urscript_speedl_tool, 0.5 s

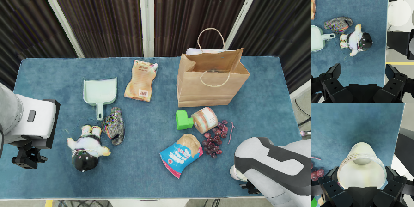R 288 803 75, -24 97 -1, 2 0 -100, 85. L -273 550 126, 0 100 0, -3 0 -100, 85. Camera 866, -1 93 38, 100 1 0

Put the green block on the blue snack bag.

speedl(in_tool([-0.098, -0.077, -0.080, 0.01, 0.32, -0.07]), a=5) # right
rq_move(1) # right
speedl(in_tool([0.000, 0.000, 0.000, 0.00, 0.00, 0.00]), a=5) # left
rq_move(0) # left
